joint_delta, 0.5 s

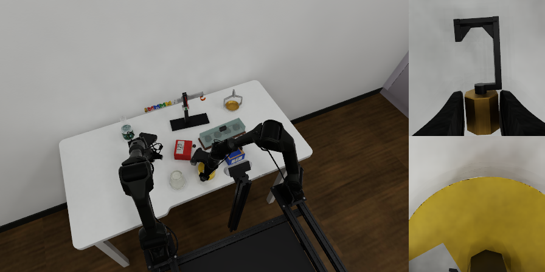R joints 53 114 -60 -8 30 15, 244 -18 21, 15 13 -98, 67 -74 1, 96. L joints -7 110 -68 -12 37 36, 396 212 65, 23 -16 -96, -60 -80 -1, 24. Camera -316 243 1181, 53 -23 -81, -40 -92 0

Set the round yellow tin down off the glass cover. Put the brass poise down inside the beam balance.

R499495501499506501501 L452452489430504587489
